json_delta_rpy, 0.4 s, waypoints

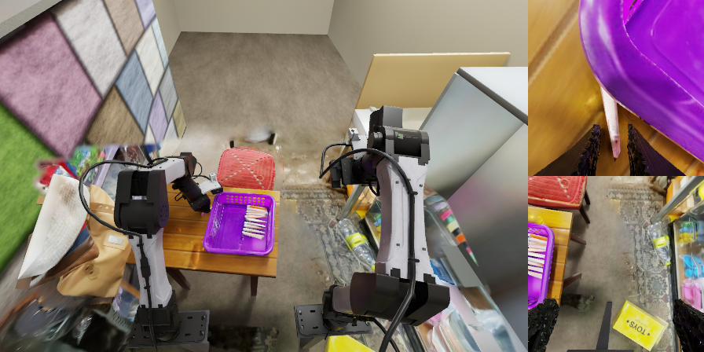R 276 -275 308, 43 0 -90, -1 -100 -1, 94. L 390 169 16, -4 -29 -96, -85 -49 18, 24. Camera -125 -19 810, 64 -4 -76, -5 -100 1

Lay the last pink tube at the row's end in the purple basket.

{"right": {"position": {"x": -0.1, "y": -0.1, "z": 0.0}}, "left": {"position": {"x": 2.8, "y": -2.1, "z": -17.2}, "rotation": {"roll": -1.7, "pitch": -1.5, "yaw": 1.0}, "grip": 0.27}}
